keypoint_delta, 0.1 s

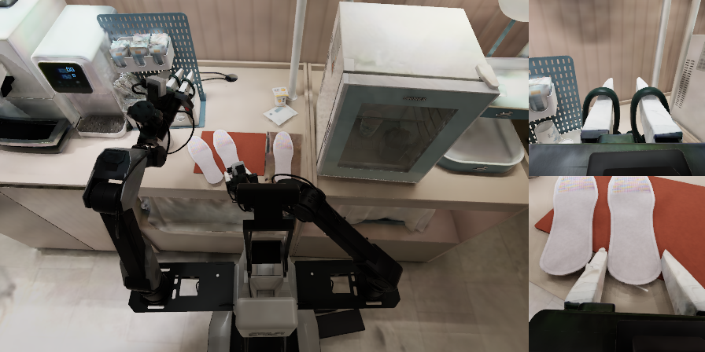R -102 951 589, -33 40 85, 93 1 36, 60. L -220 569 670, 37 -25 89, 92 -1 -38, 28. Camera 966, 1 86 51, 100 -1 0

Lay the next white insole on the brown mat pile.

R507475504512497504482498493 L500500500483500507516499493
